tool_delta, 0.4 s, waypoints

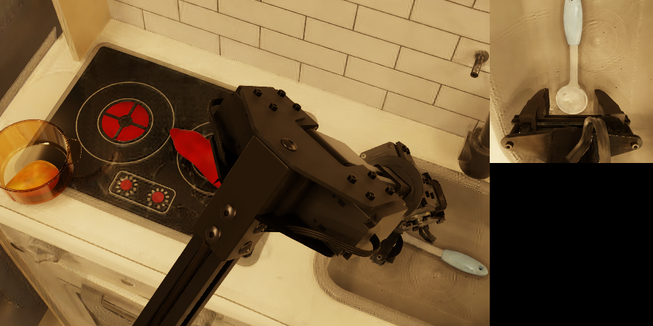R 161 676 315, 12 95 27, -44 30 -85, 50. Camera 632, 0 86 50, 100 0 0

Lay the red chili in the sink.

R501496500501500499502
